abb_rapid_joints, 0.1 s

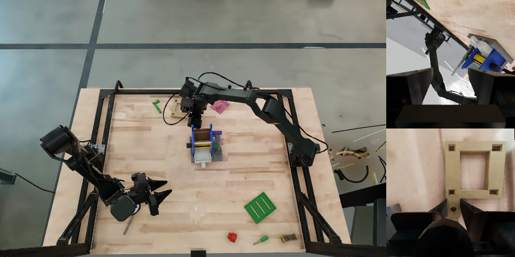R joints -28 142 115 -49 -5 -18, 233 17 14, 4 26 -97, 99 -16 0, 24. L joints -47 99 30 39 -65 -64, -136 122 120, 35 -92 -20, 71 40 -58, 51. Camera -302 28 1027, 42 -1 -91, 0 -100 1
T_ROB_R: MoveAbsJ [-27.6,141.7,114.9,-49.1,-5.3,-17.9], vmax, fine, tool0;
T_ROB_R: g_MoveTo 24.0;
T_ROB_L: MoveAbsJ [-46.7,99.3,30.3,38.8,-64.9,-63.7], vmax, fine, tool0;
T_ROB_L: g_MoveTo 51.2;

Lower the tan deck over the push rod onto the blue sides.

T_ROB_R: MoveAbsJ [-27.6,140.9,116.0,-51.2,-5.3,-17.9], vmax, fine, tool0;
T_ROB_R: g_MoveTo 0.0;
T_ROB_L: g_MoveTo 51.9;
